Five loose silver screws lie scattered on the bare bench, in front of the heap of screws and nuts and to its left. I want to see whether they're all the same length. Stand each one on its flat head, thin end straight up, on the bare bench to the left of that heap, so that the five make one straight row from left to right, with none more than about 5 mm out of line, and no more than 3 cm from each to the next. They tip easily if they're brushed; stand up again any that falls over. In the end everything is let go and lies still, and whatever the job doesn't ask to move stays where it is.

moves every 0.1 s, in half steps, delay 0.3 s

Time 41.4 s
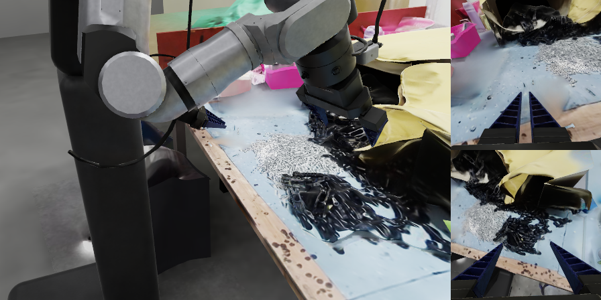C530 R558587418545581537562501422104e470548375 L500632519586547521517512402017e425546541

L516490450500500517500
L512500445506500528500
L522492441500500519500
L520496455502500518500
L513504457504502524500
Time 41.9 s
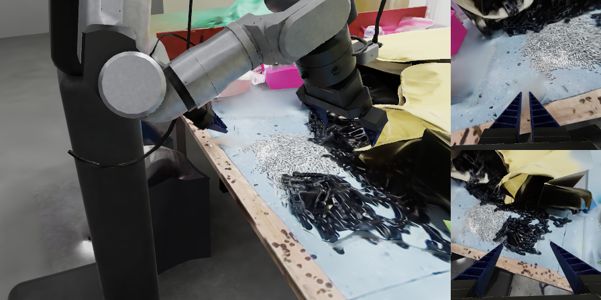C530 R558587418545581537562501422104e470548375 L502630505571567524513521403017e431547539

L519500451501502521500
L515506469503500520500
L512506475502500518500
L512506481503502516500
L509506484502502512500
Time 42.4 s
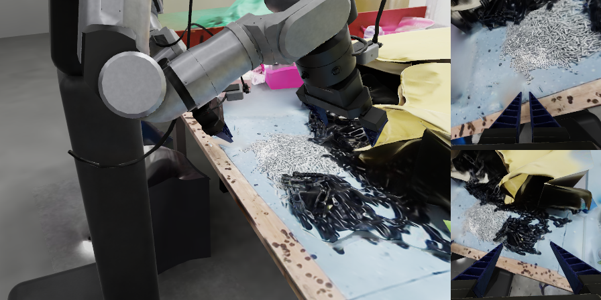C530 R558587418545581537562501422104e470548375 L505631492556579524506525403017e441549529

L507504489501500510500
L504502494502498506500
L505504496500500506500
L502508495500502513500
L507508495501500515500
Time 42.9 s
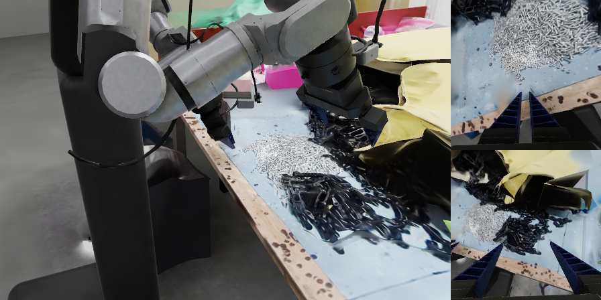C530 R558587418545581537562501422104e470548375 L506632488546585525502527404017e447549523

L508506493502500512500
L506504498501500508500
L502502499518542515500
L503500501534584524500
L503500503541598526500
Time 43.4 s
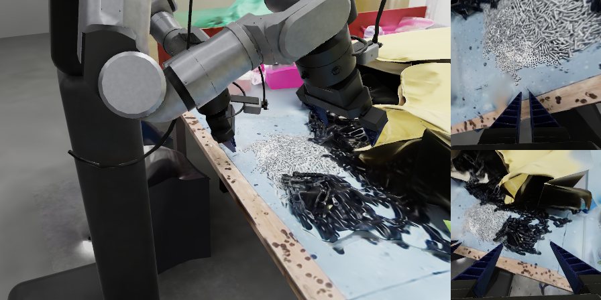C530 R558587418545581537562501422104e470548375 L507634486537589525497527404017e452548521

L506498504541598526500
L503500503541600526500
L506498500540600524500
L504498501540598524500
L506498498539598527500
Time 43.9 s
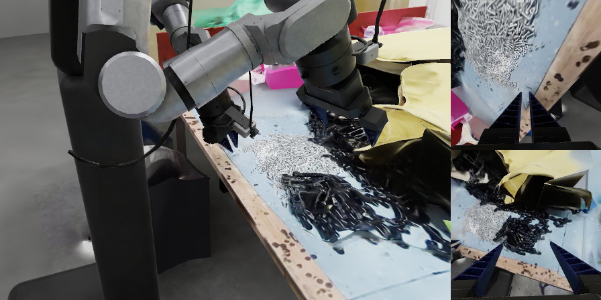C530 R558587418545581537562501422104e470548375 L506634486535590525428543446017e463543521

L504498499539600527500
L503498497539600527500e516486498
L501498497539600527500e509492501
L497500499539596527500
L502498499522556514500
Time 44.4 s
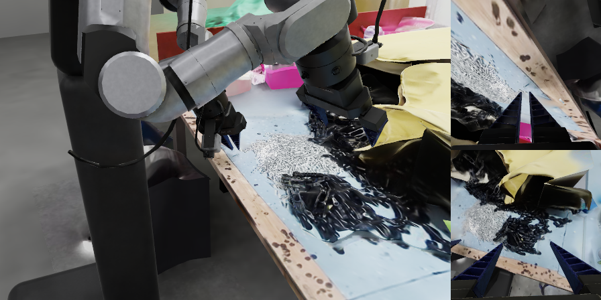C530 R558587418545581537562501422104e470548375 L507634486536590525416520551017e474534519

L503498497505514502500
hold
hold
hold
hold
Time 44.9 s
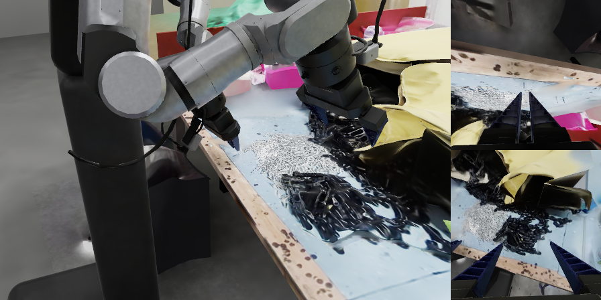C530 R558587418545581537562501422104e470548375 L507634486536590525443500582017e476532518

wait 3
L501504497
L501508497
L499512496500502500500e477522508
L499512498e470528511
L496512499498500501500
L500508500
L501506502
L501506504e479516505
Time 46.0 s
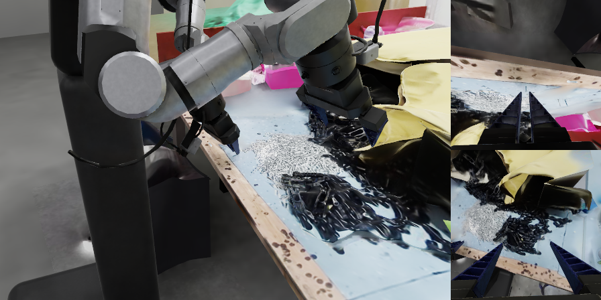C530 R558587418545581537562501422104e470548375 L507636485537590524444500583017e472536519

L501506502e477518506
L497506503
hold
L501504502
L501504502
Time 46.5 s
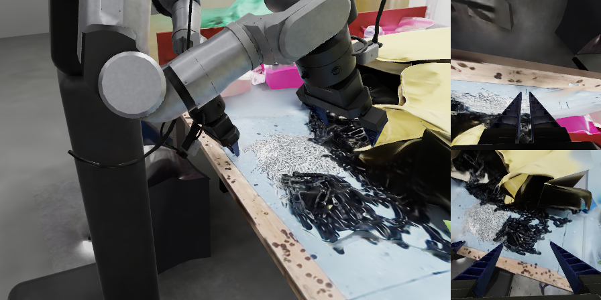C530 R558587418545581537562501422104e470548375 L507638485537590524445500583017e470538519

L500500500
hold
L500498500
L498496501
hold
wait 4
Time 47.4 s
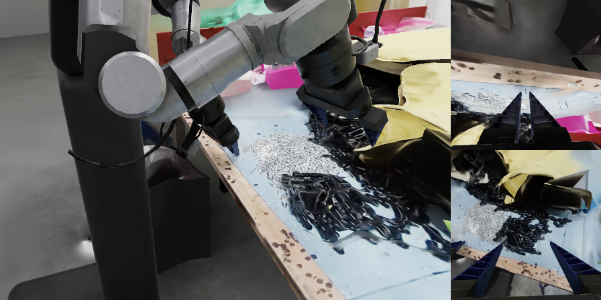C530 R558587418545581537562501422104e470548375 L507638485537590524445500583018e469538520

hold
L503500501
L503500503
L503504501500500500492
L501506502500500500492
L500504500500500500485
L499502498500500500489
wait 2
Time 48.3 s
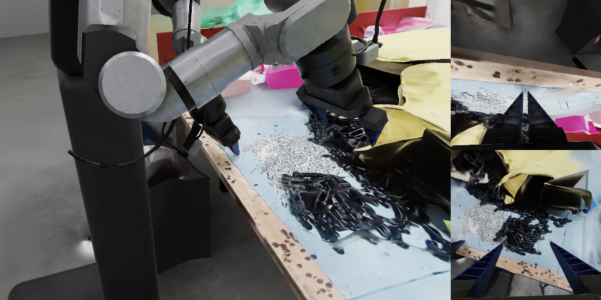C530 R558587418545581537562501422104e470548375 L507638486537590524444501583003e470538520

hold
L497494499
L498484501
L500472500494486496498
L503464501488470491498
L501478497473438484498
L499492498462412477498e450536503
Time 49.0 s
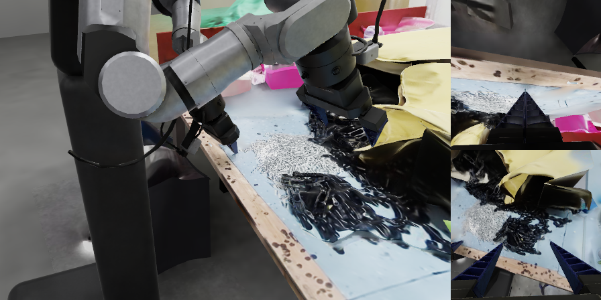C530 R558587418545581537562501422104e470548375 L507636486537590524443501582003e469538520

L496500499462404475498e444542496
L495504504462402477498
L498502501460404476498
L498500501460404476498
L496502501460404476498
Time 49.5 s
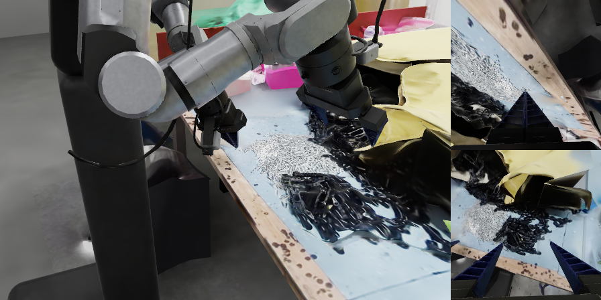C530 R558587418545581537562501422104e470548375 L507632486537590524408531525003e461543522

L497502499460402476498
L497502499460402476498
L497500499462404475498e467514484
L496500501462404475498e470512487
L502498499462406475498
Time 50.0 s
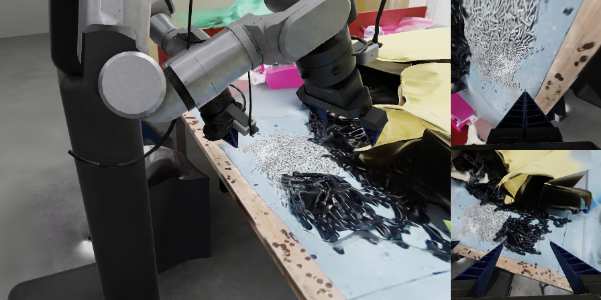C530 R558587418545581537562501422104e470548375 L507632486537590524438543434003e449550518

L499488504474446475498
L498478511491484474498
L492476532496496470498
L488478544495498468498e449490571
L483486561496500470498e449482577
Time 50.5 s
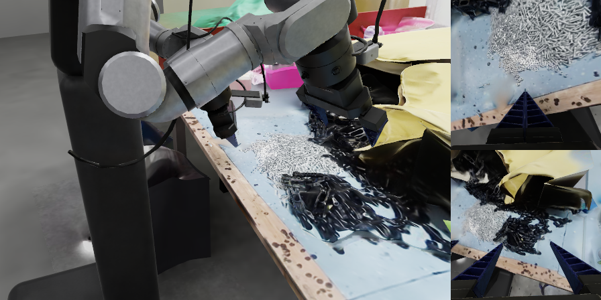C530 R558587418545581537562501422104e470548375 L508631487541588525505525403003e439553517

L486490562496502472498
L487496547498500482498
L487500549496500482498
L491500558494500477498
L484508563498498482498
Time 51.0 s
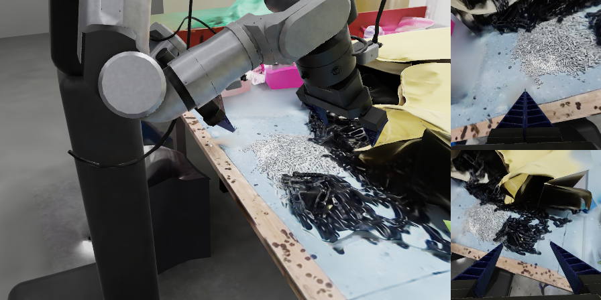C530 R558587418545581537562501422104e470548375 L505627501563574523513519403003e425550532

L489512559497500480498
L493512564496500476498
L486516562498500482498
L492518545498500484498
L497518539498500484498
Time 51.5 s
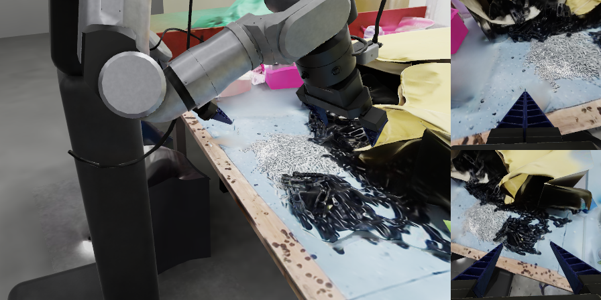C530 R558587418545581537562501422104e470548375 L504627516579559519517510402003e416545540

L496518535499500485498
L497514529498500488498
L498512518500500494498
L501512508500500494498
L504510505497500491498
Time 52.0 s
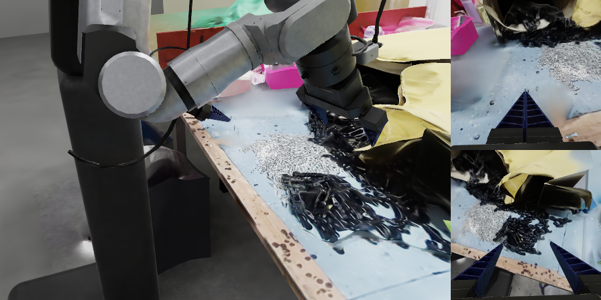C530 R558587418545581537562501422104e470548375 L503630525586548518518505402003e412544541

L503512508499502492498
L503510508500502494498
L504510505499500492498
L503510508499500492498
L502508506
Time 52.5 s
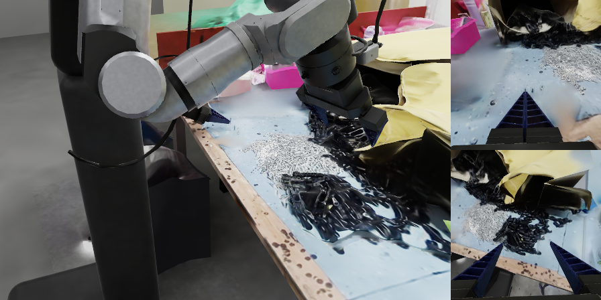C530 R558587418545581537562501422104e470548375 L503633527589542517518502402003e414546539

L501502504
hold
hold
hold
L501502497
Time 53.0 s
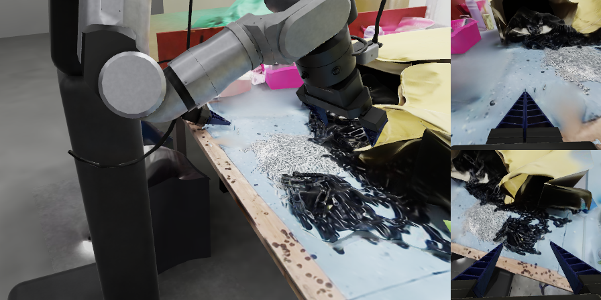C530 R558587418545581537562501422104e470548375 L504635528591539517518500402003e416547537

L502506499
L501506502
L501504502
L500504500
hold
L501502502
L502502499
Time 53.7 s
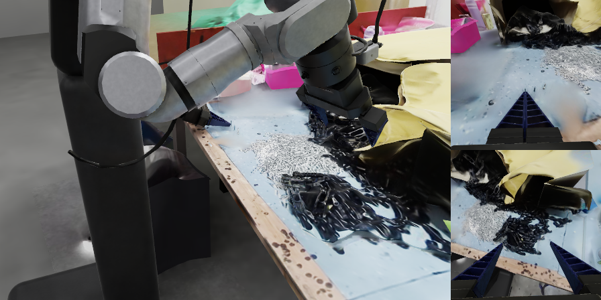C530 R558587418545581537562501422104e470548375 L504636528591538516518500402003e417548536

L500502500
L500504500
hold
hold
L500504500
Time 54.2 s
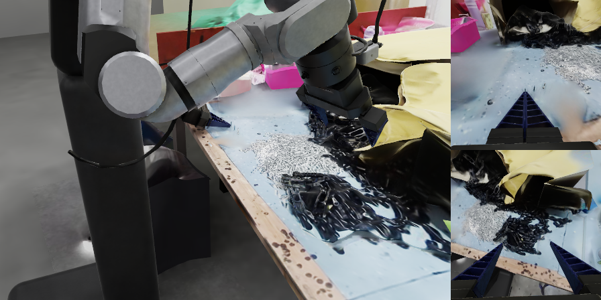C530 R558587418545581537562501422104e470548375 L504636528591538516518500402003e417548536

L500504500
L500500500
hold
hold
hold
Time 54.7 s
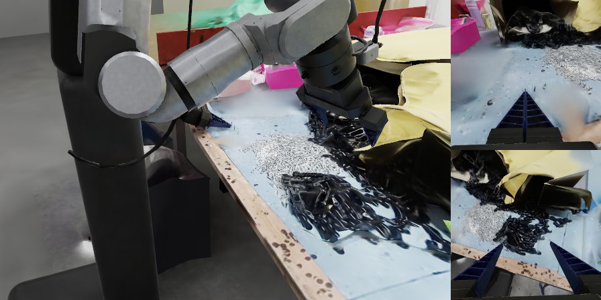C530 R558587418545581537562501422104e470548375 L504636528591538517518500402003e418548535

hold
L501500502500500500514
L501500502500500500509
L501500502500500500506
hold
hold
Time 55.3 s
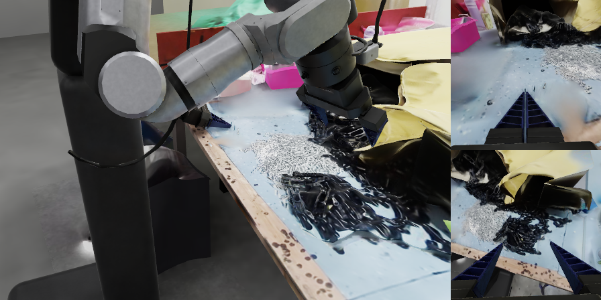C530 R558587418545581537562501422104e470548375 L504637528591538516517500402009e418548536

hold
L496498499
L489496498
L482490496
L478486493
L483488493489494506506
L489490493479486512506
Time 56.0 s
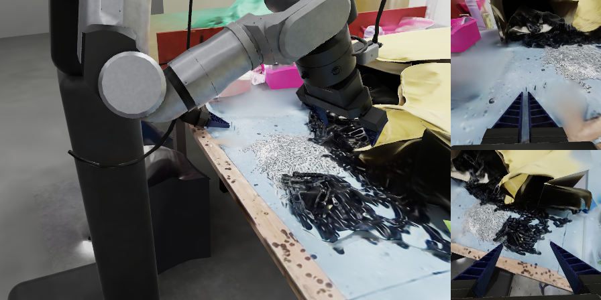C530 R558587418545581537562501422104e470548375 L503636528591538516518501402012e417547536

L497484492473482514500
L496482489471480514500
L495482487471478514500
L497482484471478514500
L496484482471478514500
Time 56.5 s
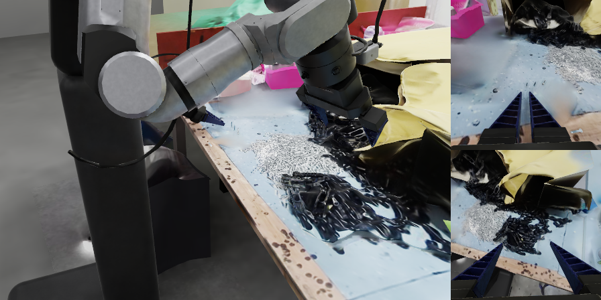C530 R558587418545581537562501422104e470548375 L499634527585549519528489405018e411544541

L496484482473476514500
L495486480473476514500
L495488480473476514500
L498488482475474513500
L498488477475474513500
